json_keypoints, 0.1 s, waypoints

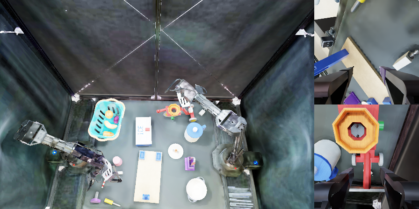R 306 -170 198, 1 -19 -98, 99 12 -2, 44. L -125 201 95, -37 -53 -76, 64 45 -62, 44. Camera -229 5 1247, 44 -1 -90, 2 -100 2
{"right": {"points": [305.6, -147.7, 315.8, 274.7, -174.2, 198.5, 338.2, -166.3, 197.4]}, "left": {"points": [-80.0, 264.6, 187.0, -104.5, 215.9, 75.5, -145.2, 187.0, 115.3]}}

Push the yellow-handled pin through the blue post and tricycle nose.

{"right": {"points": [305.5, -148.9, 323.2, 278.3, -173.9, 204.8, 340.1, -164.9, 205.2]}, "left": {"points": [-112.8, 276.4, 183.9, -128.2, 230.0, 69.8, -179.3, 210.9, 102.1]}}
